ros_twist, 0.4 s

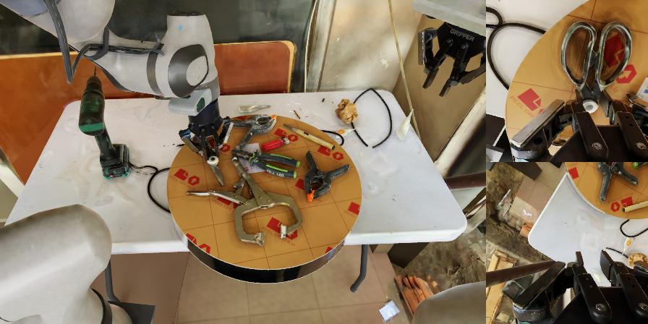R 422 -322 343, -1 0 -100, 73 69 -1, 31. L 430 138 101, -12 -7 -99, 49 -87 0, 30. Camera -116 -4 694, 66 7 -75, 10 -100 -1

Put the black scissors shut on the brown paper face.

right_twist: {linear: {x: 0.000, y: 0.000, z: 0.000}, angular: {x: 0.00, y: 0.00, z: 0.00}}
right_gripper: {position: 0.030}
left_twist: {linear: {x: 0.003, y: -0.001, z: -0.001}, angular: {x: -0.01, y: -0.01, z: 0.00}}
left_gripper: {position: 0.048}
